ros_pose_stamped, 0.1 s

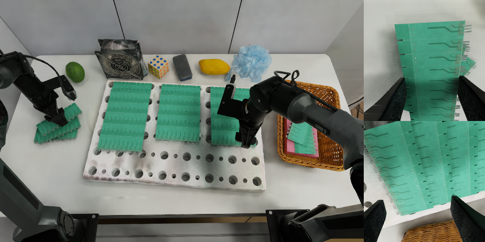R 276 -192 94, 10 -2 -99, 95 -29 10, 79. L 350 399 50, -14 -8 -99, -75 -64 16, 60. Camera -17 2 730, 45 -1 -89, -2 -100 0
right_pose: {position: {x: 0.2763, y: -0.1918, z: 0.0944}, orientation: {x: 0.801, y: 0.596, z: 0.037, w: 0.037}}
right_gripper: {position: 0.0795}
left_pose: {position: {x: 0.3503, y: 0.3986, z: 0.0498}, orientation: {x: 0.905, y: -0.417, z: -0.047, w: 0.067}}
left_gripper: {position: 0.0597}

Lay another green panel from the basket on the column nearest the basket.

right_pose: {position: {x: 0.2802, y: -0.2460, z: 0.1219}, orientation: {x: 0.915, y: 0.401, z: 0.035, w: 0.036}}
right_gripper: {position: 0.0799}
left_pose: {position: {x: 0.3288, y: 0.3285, z: 0.0819}, orientation: {x: 0.878, y: -0.472, z: -0.032, w: 0.075}}
left_gripper: {position: 0.0543}
